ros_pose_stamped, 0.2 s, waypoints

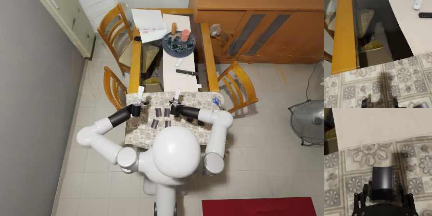R 510 -56 39, 55 -9 -83, -16 -99 0, 65. L 477 224 105, 58 -6 -81, -10 -100 0, 60. Camera 40 51 1278, 31 1 -95, 5 -100 1
right_pose: {position: {x: 0.5101, y: -0.0563, z: 0.0390}, orientation: {x: 0.954, y: -0.074, z: 0.288, w: 0.023}}
right_gripper: {position: 0.0646}
left_pose: {position: {x: 0.4771, y: 0.2237, z: 0.1049}, orientation: {x: 0.951, y: -0.047, z: 0.305, w: 0.015}}
left_gripper: {position: 0.0597}

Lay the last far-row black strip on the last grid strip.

right_pose: {position: {x: 0.5149, y: -0.0572, z: 0.0328}, orientation: {x: 0.954, y: -0.074, z: 0.289, w: 0.022}}
right_gripper: {position: 0.0650}
left_pose: {position: {x: 0.4770, y: 0.2234, z: 0.1048}, orientation: {x: 0.951, y: -0.047, z: 0.305, w: 0.015}}
left_gripper: {position: 0.0601}
